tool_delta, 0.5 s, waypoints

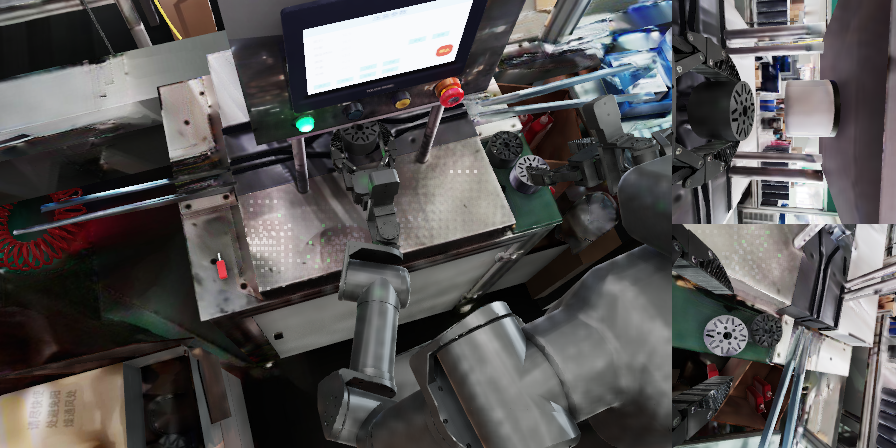R 437 963 538, -32 79 52, 86 1 51, 105. L 45 919 580, -20 1 98, 98 1 20, 74. Camera 1423, 0 93 38, 100 0 0

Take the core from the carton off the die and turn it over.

R500500500500500500500 L501492321500501566486
